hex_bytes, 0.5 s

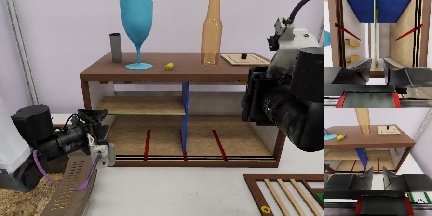R 191 169 428, 1 -1 100, 100 0 -1, 31. L -153 270 533, 72 1 69, 0 100 -2, 39. Camera 425, 0 40 92, 100 0 0

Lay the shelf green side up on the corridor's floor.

800800800800800800A7E7FD8008068008008008AF
